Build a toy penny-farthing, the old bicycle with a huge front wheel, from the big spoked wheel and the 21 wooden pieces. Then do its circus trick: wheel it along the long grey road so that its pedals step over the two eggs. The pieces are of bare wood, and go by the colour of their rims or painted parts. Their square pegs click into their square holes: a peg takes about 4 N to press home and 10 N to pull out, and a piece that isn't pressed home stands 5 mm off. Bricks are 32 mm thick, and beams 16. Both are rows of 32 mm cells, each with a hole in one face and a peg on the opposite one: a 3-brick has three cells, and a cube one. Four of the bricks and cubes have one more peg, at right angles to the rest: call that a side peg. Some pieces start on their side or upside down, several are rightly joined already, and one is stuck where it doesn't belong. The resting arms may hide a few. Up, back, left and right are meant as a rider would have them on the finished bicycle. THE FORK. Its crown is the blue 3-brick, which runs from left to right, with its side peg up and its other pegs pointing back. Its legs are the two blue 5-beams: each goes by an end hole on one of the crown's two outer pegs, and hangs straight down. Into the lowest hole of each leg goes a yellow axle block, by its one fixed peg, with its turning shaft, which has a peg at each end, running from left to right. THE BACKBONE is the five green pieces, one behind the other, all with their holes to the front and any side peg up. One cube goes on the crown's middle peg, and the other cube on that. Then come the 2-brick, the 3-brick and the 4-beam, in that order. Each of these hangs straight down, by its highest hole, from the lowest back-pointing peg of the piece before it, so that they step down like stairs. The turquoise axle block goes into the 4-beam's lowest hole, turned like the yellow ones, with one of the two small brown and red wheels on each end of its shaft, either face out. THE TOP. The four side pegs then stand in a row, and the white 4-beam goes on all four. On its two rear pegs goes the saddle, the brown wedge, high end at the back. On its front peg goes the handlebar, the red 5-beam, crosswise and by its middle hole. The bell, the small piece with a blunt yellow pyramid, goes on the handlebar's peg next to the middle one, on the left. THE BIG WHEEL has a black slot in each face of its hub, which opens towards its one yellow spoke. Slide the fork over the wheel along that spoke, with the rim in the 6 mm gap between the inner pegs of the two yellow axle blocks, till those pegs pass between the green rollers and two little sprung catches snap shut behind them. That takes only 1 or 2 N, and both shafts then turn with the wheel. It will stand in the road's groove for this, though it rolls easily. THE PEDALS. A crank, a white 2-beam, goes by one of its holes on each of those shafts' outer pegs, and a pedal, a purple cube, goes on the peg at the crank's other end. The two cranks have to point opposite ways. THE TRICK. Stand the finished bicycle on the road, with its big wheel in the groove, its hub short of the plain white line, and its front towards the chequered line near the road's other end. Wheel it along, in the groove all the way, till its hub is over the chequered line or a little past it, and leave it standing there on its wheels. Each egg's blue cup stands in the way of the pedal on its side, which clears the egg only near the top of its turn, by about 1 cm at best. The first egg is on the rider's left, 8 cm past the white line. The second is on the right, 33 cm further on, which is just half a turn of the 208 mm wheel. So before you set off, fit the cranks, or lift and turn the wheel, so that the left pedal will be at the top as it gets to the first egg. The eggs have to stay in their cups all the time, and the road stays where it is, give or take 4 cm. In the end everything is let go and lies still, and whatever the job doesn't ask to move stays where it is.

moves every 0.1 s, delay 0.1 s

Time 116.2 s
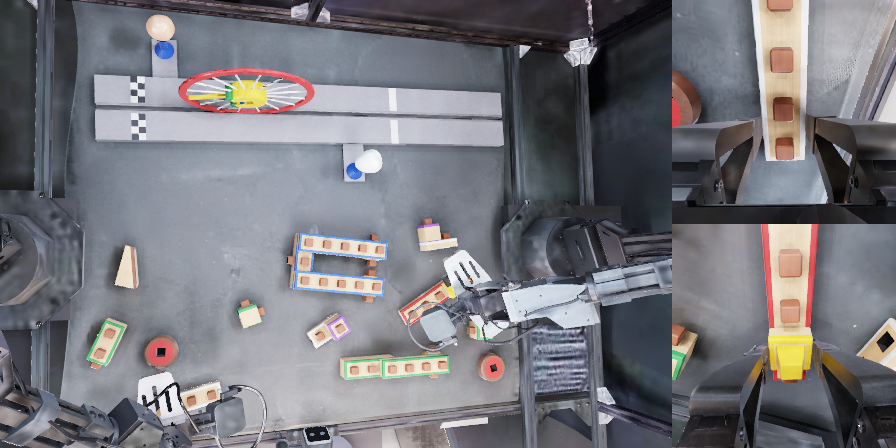C574 R615712239509600504448501585030 L486716192501600499481501598031

R495496499 L498504502
R495496499 L498504502
R496497500 L498504502
R498498500 L498504502
L498504502
L498504502
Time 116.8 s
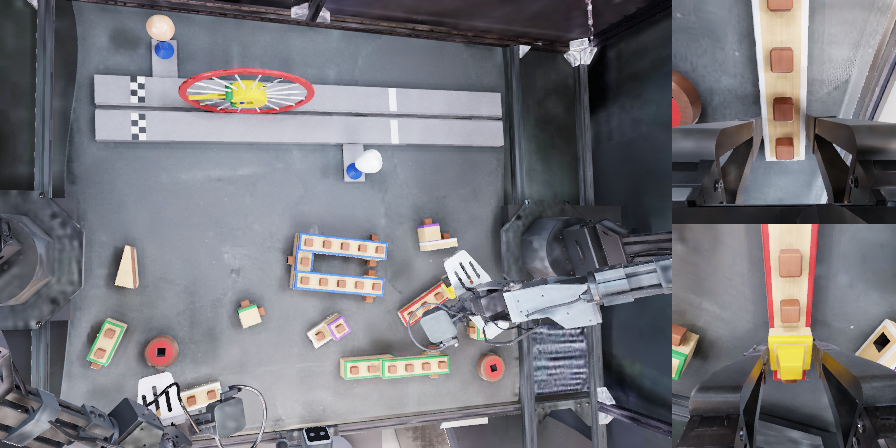C574 R614712239507600503448501585030 L486716192501600499481501598031

L498504502
L498504502
L498504502
L498504502
L498504502
L498504502
L498504502
L498504502
L498504502
R500502500 L498491502
R500505500 L498478502
R500504500500500500514 L505457505497504497490
R501504500500500499513 L514438505492508492490
R502503501500500499511 L527439520491509489490
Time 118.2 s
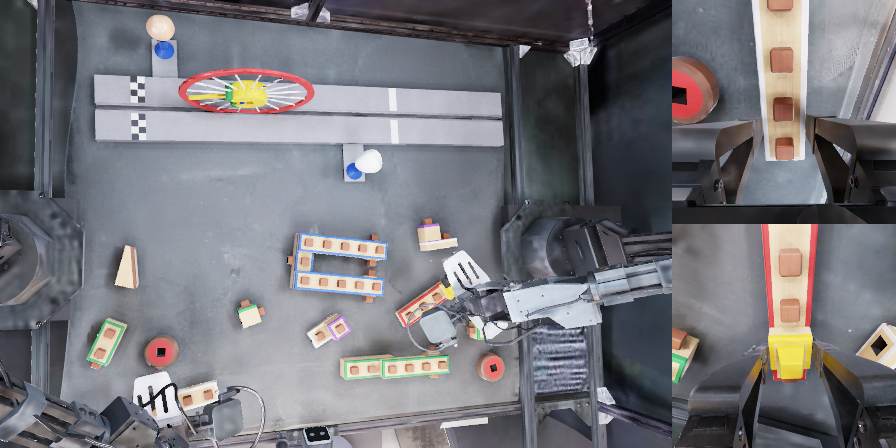C574 R614712238506600503448501585036 L485708194500600499484501599031

R502503501 L536448535492508489490
R501492500 L542468550497503492490
R501480500 L542483558501500496490
R497460498498500507509 L541493562503498499490
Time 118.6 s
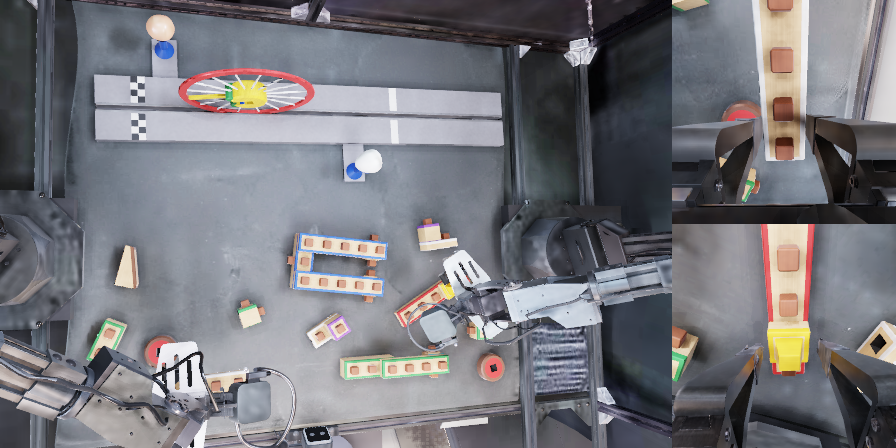C574 R614710239507600503448501586041 L496693207510599492494508599031

R493447496496501514509 L542495561503498499490
R491438495492501523505 L544496560503499499490
R491434494490501528500 L545496560
R492435495490500529500 L545497560502501499490
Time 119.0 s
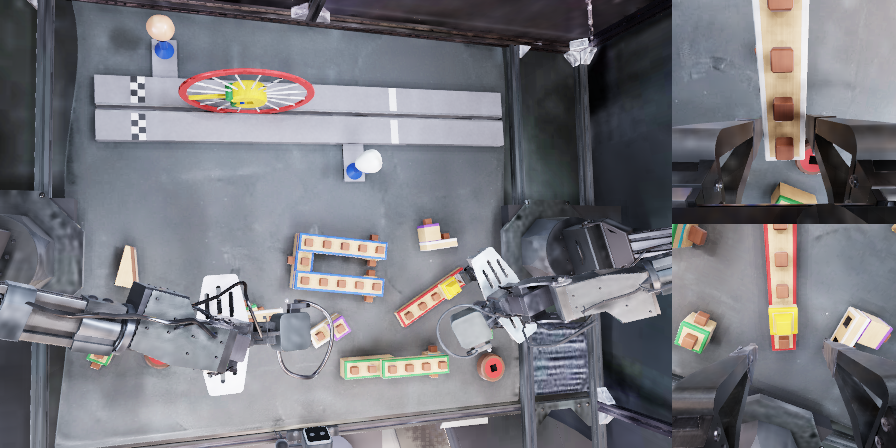C574 R611692238487599497449496586050 L509693230510599497494504600031

R493437495491500528500 L545496561502502499490
R494444496492501523500 L546496561503503498490
R494451496493500519500 L546496561503504498490
R495463496494500514500 L546500560503507498490
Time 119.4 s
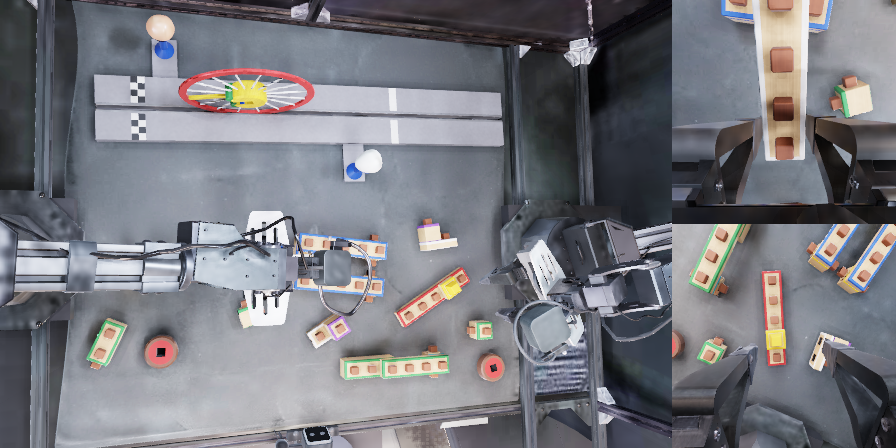C574 R609670237456589486451490587050 L523693252510600499498501600031

R495470496495500511500 L545503561502509498490
R496483497497501506500 L538520553501512502490
R496492498 L532535545501514506490
R497497498 L522542527500513507490
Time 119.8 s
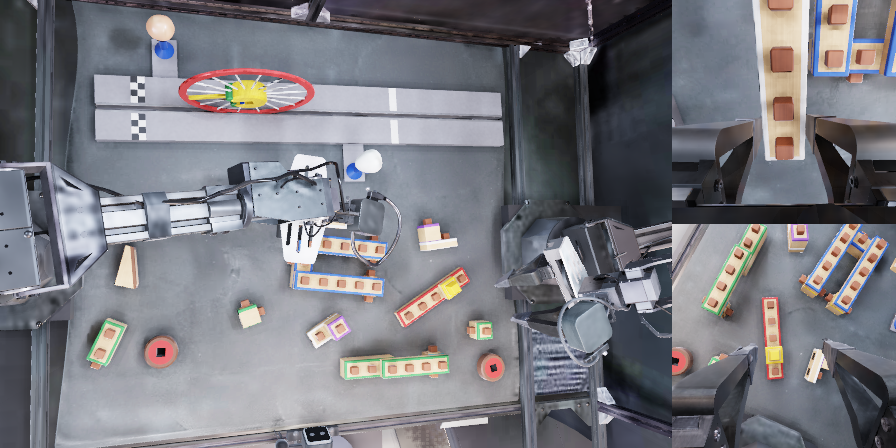C574 R608661236446582481453489587050 L535699272507600501512499599031

R497498498 L515540516499511505490
R497499498 L509531508499506502490
R497499498 L508523505
R497500498 L507510505
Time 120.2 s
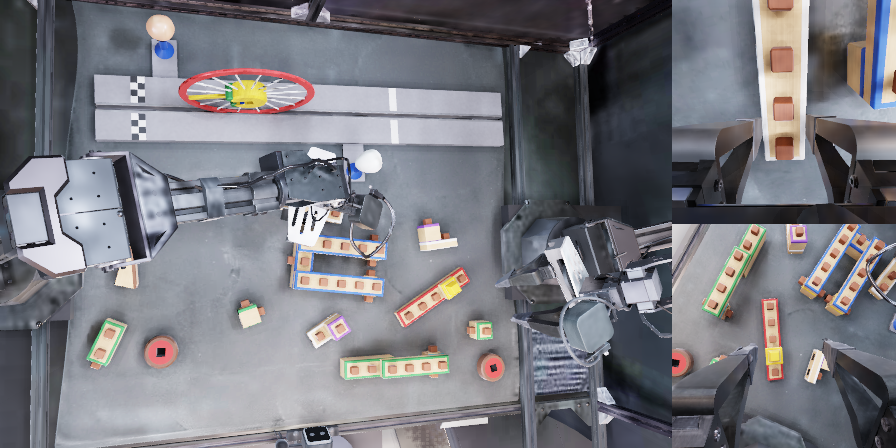C574 R608661236446582481453489588050 L538715277498600499524501597031

R498500499 L506501504
L505500504
L505500504
L505500504
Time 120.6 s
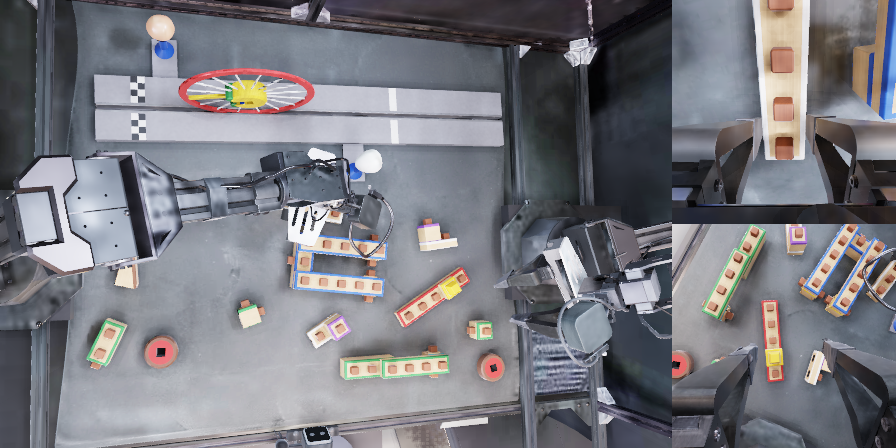C574 R608661236446582481454490588050 L539716277499600499524501597031

L505500504
L505500504
L505500504
L505500504
L505500503
L504500504
L504500504
L505500503
L505500503500500498514
L504500504500501498512
L505500503500500498510
L504496504
L502484502
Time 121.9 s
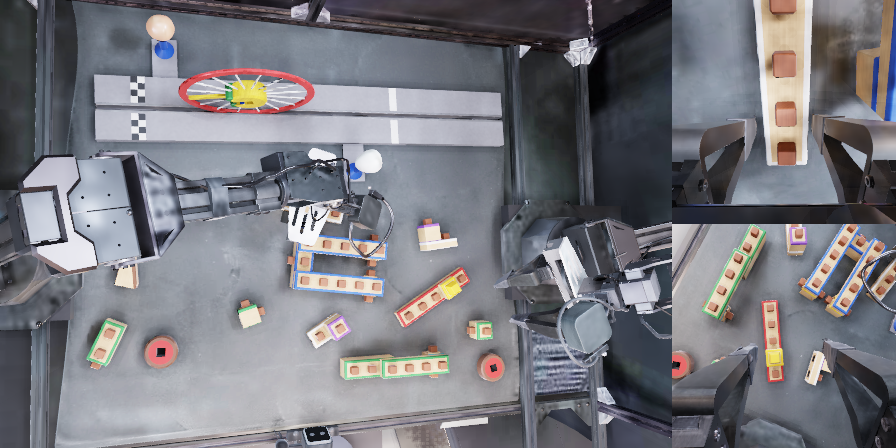C574 R607661236446582481454490588050 L539717277499600499525501597041

L502471502
L483466490502507503508
L467463479505513505508
L450474468507520508505
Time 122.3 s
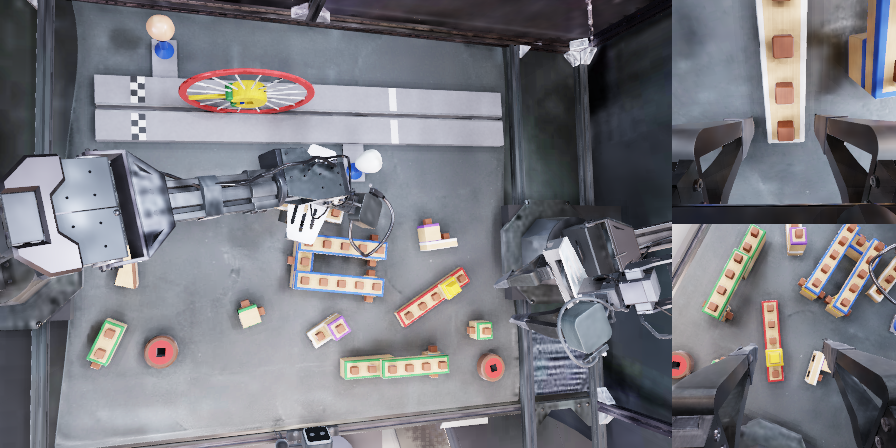C574 R607661236446582481454490588050 L536711276496600500527501596047

L442484461508523510500
L438490460508527511500
L437492461509529510500
L438494462510532510500
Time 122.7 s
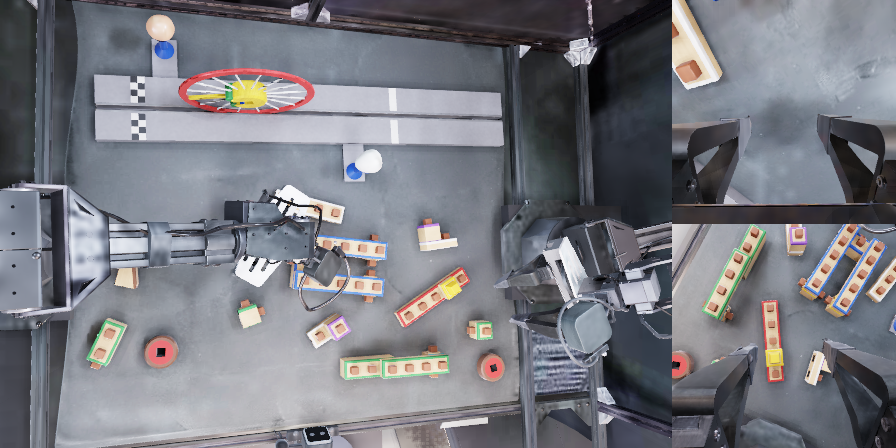C574 R607661236446582481454490588050 L516706263485598512553498585049

L439494463510535509500
L440495466510537508500
L442496470510538507500
L446497474510539506500
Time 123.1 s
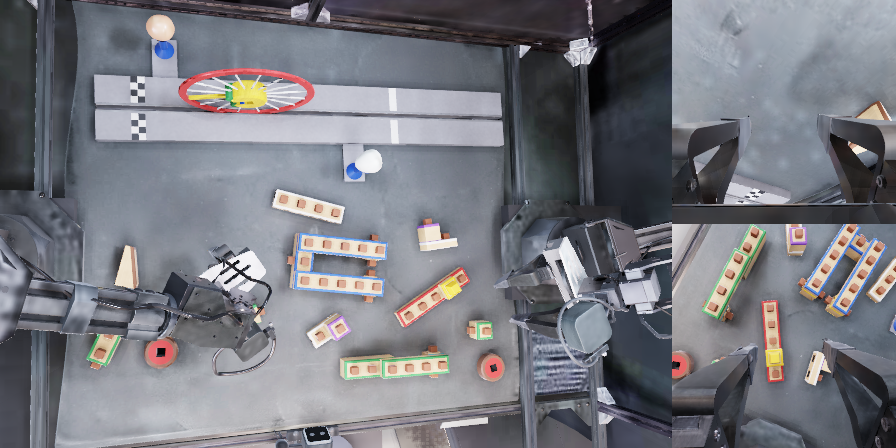C574 R607661236446582481454490588050 L496704248484594529584497554049

L448498478510539505500
L454500484509538504500
L459501488508538503500
L467502493507533502500
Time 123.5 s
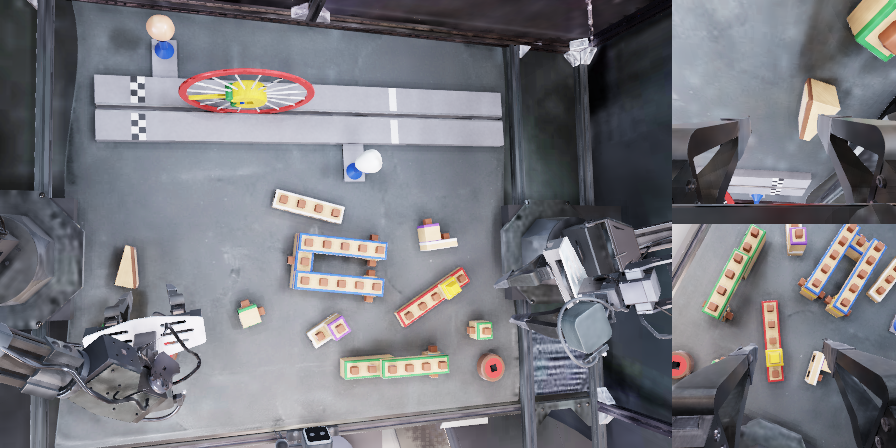C574 R607661236446582481454490588050 L480703239497590543600499510049

L473503495506529501500
L484509503505518500500
L492514508504510500500
L497511509503504501500
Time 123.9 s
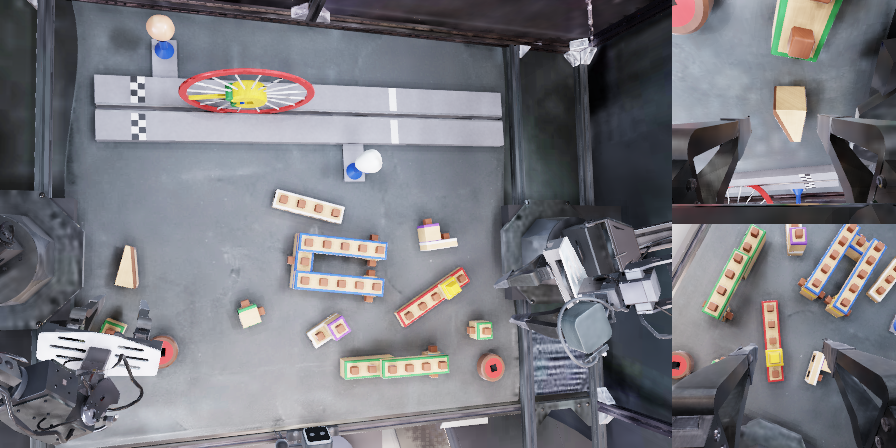C574 R607661236446582481454490588050 L472705236511588547598499479049

L497507507503501501500
L497504506
L497503506
L497502505
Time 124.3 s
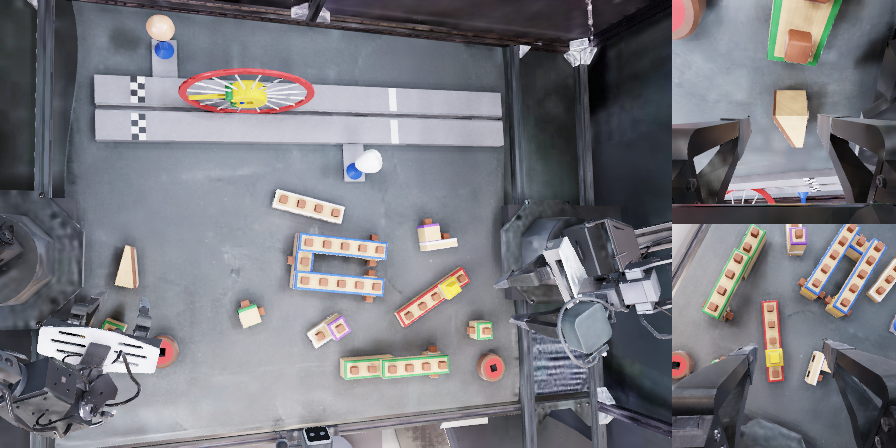C574 R607661236446582481454490588050 L472707237512588546597499477049

L497502505
L497502504
L498501503
hold
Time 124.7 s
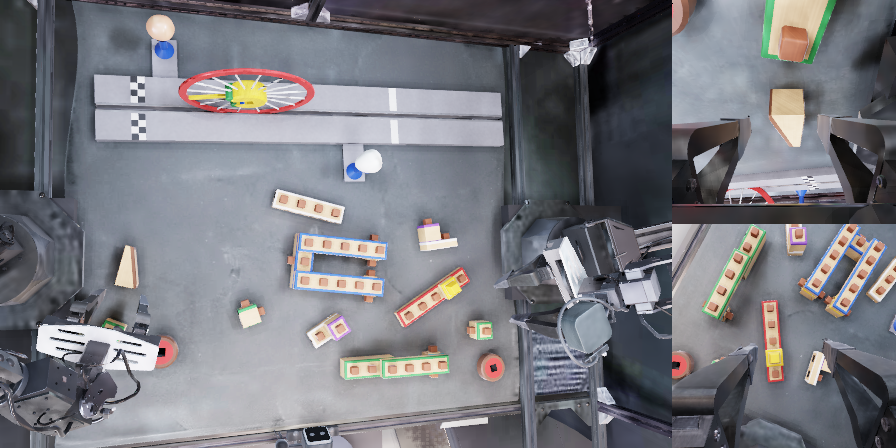C574 R607661236446582481454490588050 L471707238511587548597500477049

hold
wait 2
L501509504
L503517509
L504521511
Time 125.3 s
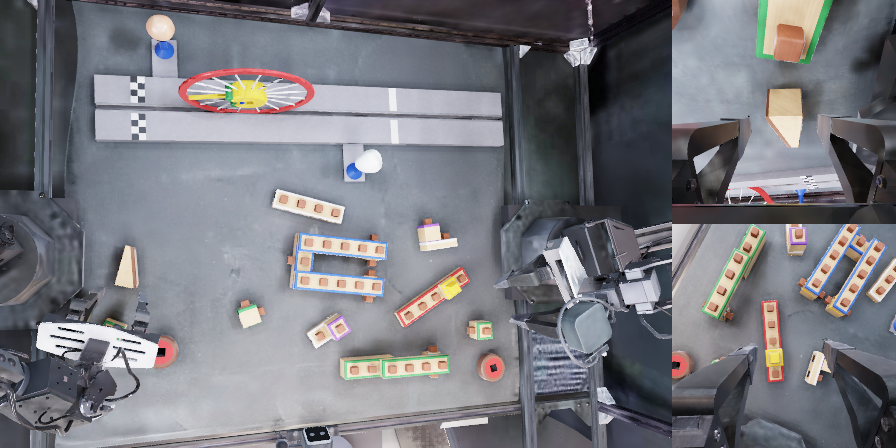C574 R607661236446582481454490588050 L471709239511587549597500477049

L504521512
L502513508
L501506504
L500502502
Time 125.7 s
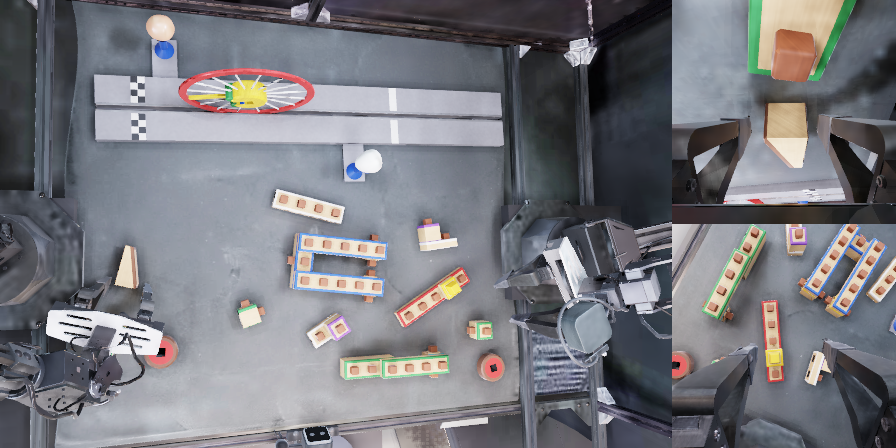C574 R607661236446582481454490588050 L472715242511587549597500477049

hold
L500501502500500500460
L500500501499500500460
L500500501499499500464
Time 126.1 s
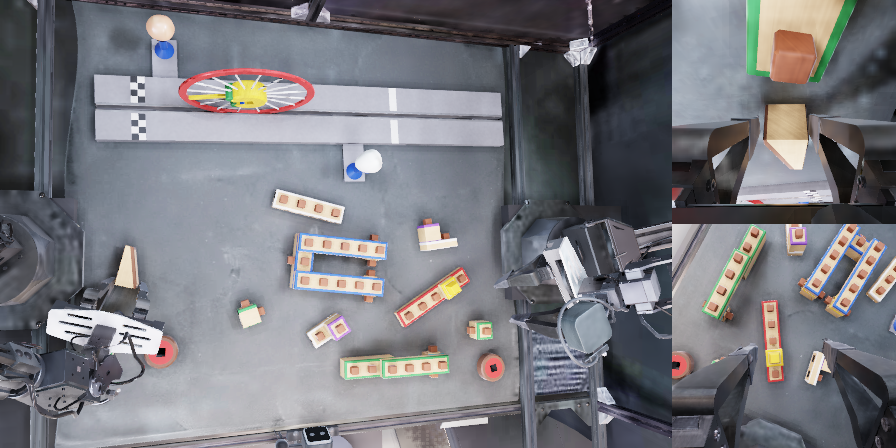C574 R607661236446582481454490588050 L472715242512587548597500476034

L500500501500499500469
L500500501500500500469
L500500500500500500469
hold
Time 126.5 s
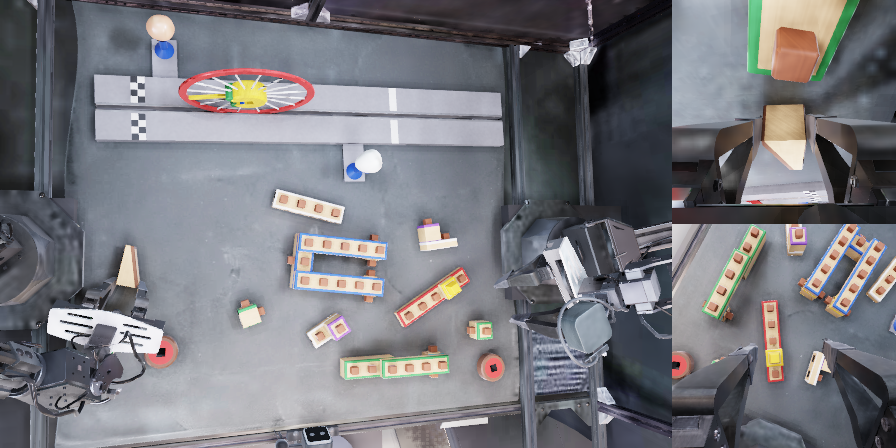C574 R607661236446582481454490588050 L472715243511587548597500477031

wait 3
R494498503497507497500 L501487500
R488497508494514495500 L502473500499500499490
R479495514489524491500 L521460502495496490490
R473493518486530490500 L540454503491491481490
R470493520483533490500 L557454506490489474490
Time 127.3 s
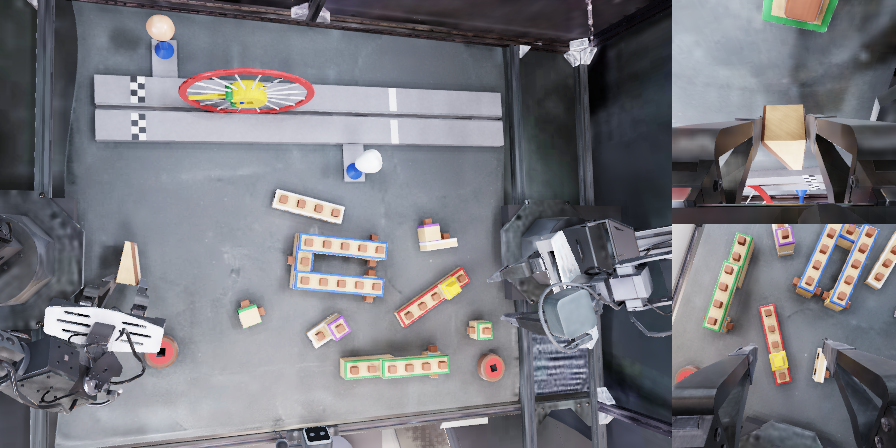C574 R604660237448584483466498594050 L473708244513587548598497478031

R469491521482534490500 L564455508491489471490
R468490523481534491500 L568456509494490471490
R468490524481534491500 L570456510496491471490
R467489525481534492500 L570454509497493473490
